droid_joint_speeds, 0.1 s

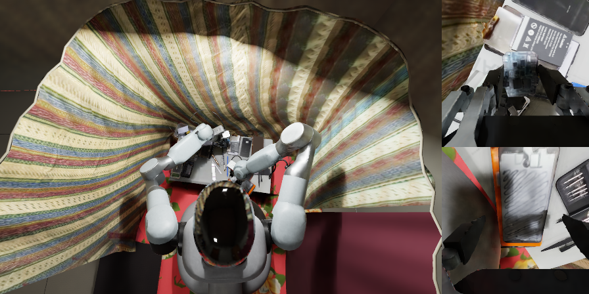R joints 39 72 -118 115 128 -25 32, 258 -123 60, -5 -6 -100, 79 -62 0, 92. L joints 8 -68 41 -67 -19 39 41, 537 -39 51, 12 -45 -88, -97 -25 0, 44. Camera 65 4 1335, 32 0 -95, -2 -100 -1

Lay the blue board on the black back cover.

[0.00, 0.00, 0.00, 0.00, 0.00, 0.00, 0.00, 0.00, -0.02, -0.20, 0.08, -0.01, -0.10, 0.15, -0.21, 0.66]
